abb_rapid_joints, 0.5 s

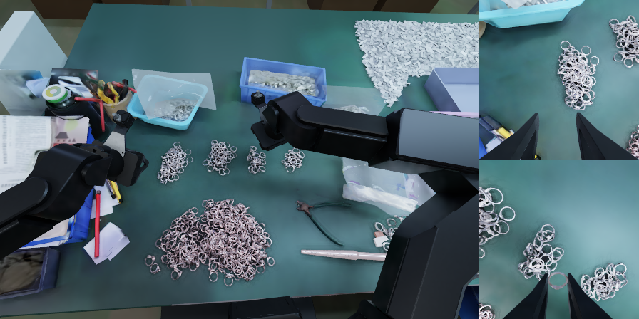R joints 67 153 -78 -100 -115 -48 74, 573 -87 73, 14 5 -99, 38 -93 0, 19. L joints -61 -117 77 123 105 34 -63, 524 237 105, 47 -22 -85, -42 -91 0, 37. Torso joints 240. Base. Camera 264 46 583, 46 -9 -88, -9 -99 6
T_ROB_R: MoveAbsJ [67.5,153.5,-77.8,-100.3,-114.8,-48.4,74.3], vmax, fine, tool0;
T_ROB_R: g_MoveTo 19.2;
T_ROB_L: MoveAbsJ [-61.0,-117.5,77.1,122.5,105.5,34.0,-63.2], vmax, fine, tool0;
T_ROB_L: g_MoveTo 37.3;
Set_torso [240.0];
Set_base [0.0,0.0,0.0];

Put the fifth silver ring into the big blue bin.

T_ROB_R: MoveAbsJ [66.4,153.5,-76.1,-89.5,-113.3,-42.4,73.9], vmax, fine, tool0;
T_ROB_R: g_MoveTo 0.0;
T_ROB_L: g_MoveTo 38.3;
